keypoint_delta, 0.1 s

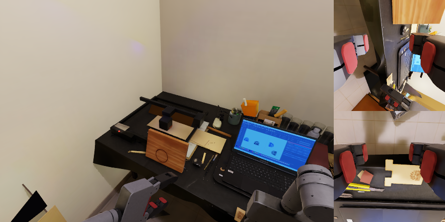R 360 794 233, 2 100 1, -87 1 49, 106. L -1 701 399, 55 57 61, 38 -82 43, 106. Base. Camera 802, -1 56 83, 100 1 0

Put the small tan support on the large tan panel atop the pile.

R499503502498502499498500499 L500500500501500500500500500 B500500500
